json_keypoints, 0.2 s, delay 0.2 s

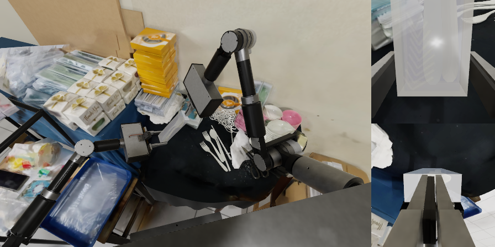R 544 -116 213, 7 34 -94, -98 -15 -12, 0. L 546 -6 64, 18 -91 -37, -98 -14 -13, 47. Base. Head -12 57. Camera 146 -19 723, 56 -13 -82, -21 -98 0
{"right": {"points": [535.7, -157.0, 325.0, 553.4, -114.3, 213.8, 533.8, -117.3, 211.3]}, "left": {"points": [524.9, 103.2, 108.7, 513.3, -10.9, 60.2, 578.7, -1.7, 68.7]}, "base": [0.0, 0.0, 0.000], "head": [-0.211, 0.994]}

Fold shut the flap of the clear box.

{"right": {"points": [536.5, -177.1, 340.1, 553.8, -135.6, 228.4, 534.1, -138.6, 226.0]}, "left": {"points": [524.6, 101.0, 112.7, 514.4, -13.1, 64.9, 577.1, -4.4, 73.2]}, "head": [-0.210, 0.993]}
